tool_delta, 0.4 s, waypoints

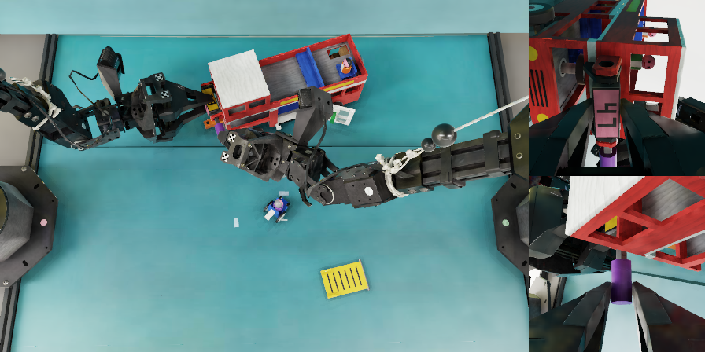R -65 707 282, -75 39 53, 56 80 22, 13. L -106 711 346, 92 18 35, 17 -98 6, 17. Camera 809, -1 96 29, 100 1 0

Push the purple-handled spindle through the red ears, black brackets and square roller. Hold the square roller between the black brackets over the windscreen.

R527500510499505504487 L500499500500500500483
